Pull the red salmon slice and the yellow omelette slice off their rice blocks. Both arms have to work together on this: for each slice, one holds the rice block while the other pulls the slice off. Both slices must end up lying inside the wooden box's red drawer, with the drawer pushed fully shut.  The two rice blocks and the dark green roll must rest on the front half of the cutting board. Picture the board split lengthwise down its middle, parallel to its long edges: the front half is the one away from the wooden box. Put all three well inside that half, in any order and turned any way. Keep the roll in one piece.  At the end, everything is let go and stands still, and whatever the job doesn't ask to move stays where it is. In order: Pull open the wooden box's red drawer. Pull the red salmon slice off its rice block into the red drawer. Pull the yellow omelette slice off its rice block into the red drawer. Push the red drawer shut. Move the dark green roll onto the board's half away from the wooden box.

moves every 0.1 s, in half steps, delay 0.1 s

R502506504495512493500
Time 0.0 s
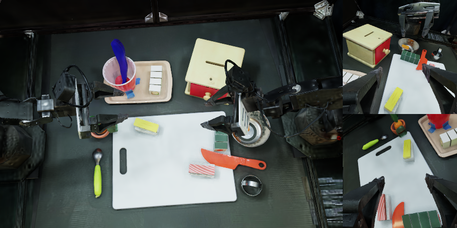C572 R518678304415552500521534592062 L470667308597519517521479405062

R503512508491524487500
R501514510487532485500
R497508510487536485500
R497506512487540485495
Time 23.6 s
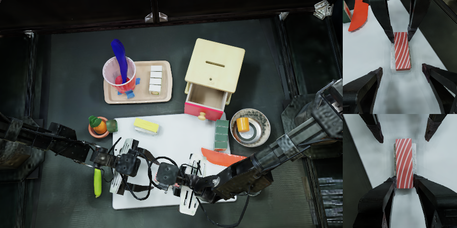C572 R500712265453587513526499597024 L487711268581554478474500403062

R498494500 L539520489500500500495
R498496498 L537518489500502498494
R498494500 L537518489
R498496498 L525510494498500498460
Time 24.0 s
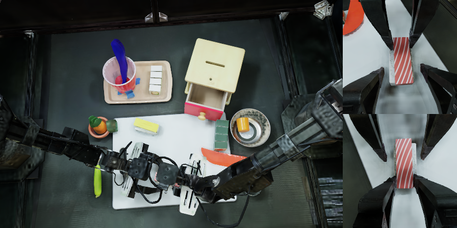C572 R500712265453587513526499597024 L493716266581554478474500404056

R498494500 L512502497500500498460
R498496498 L506494499500500498474
R498494500 L504494496500500498480
R498494500 L504494496500500498480
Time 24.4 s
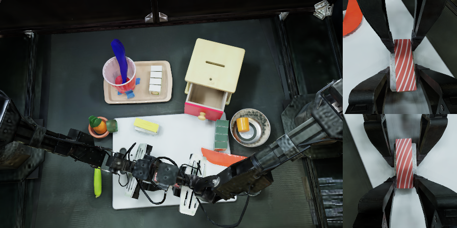C572 R500712265453587513526499597024 L495717266581554478474500404036

R498494500 L504494496498500498480
R498484500 L504496496
R498472500 L504496496
R498464500 L504496498
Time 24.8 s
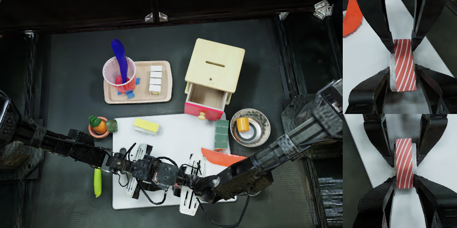C572 R500712265453587513526499597024 L495717266582553478474500403036

R496454498 L502498496
R504432496496504504490 L498502496
R512410497496506504490 L496504496
R507428493496504504490 L496504496
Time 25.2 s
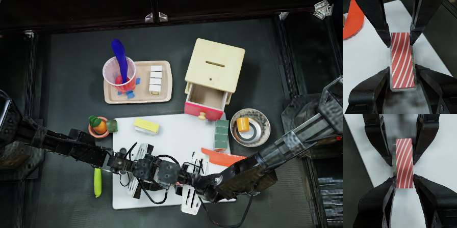C572 R502706266455588514527498596024 L496717266582553478474500403036

R510442505488516503490
R515450517482526500490
R515450533478536498490 L498498500500500500520
R516462544476540496490 L498498498500500500520
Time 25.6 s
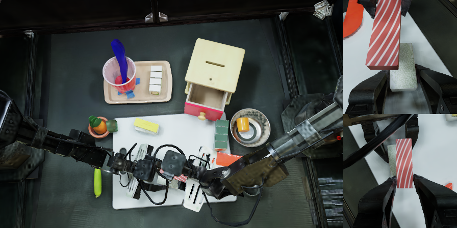C572 R504697268457589513538504593024 L496717265582553478474500404038

R516470546476540496490 L498498498500500500516
R516474544476538496490
R518476544478538496490
R518478544478540496490
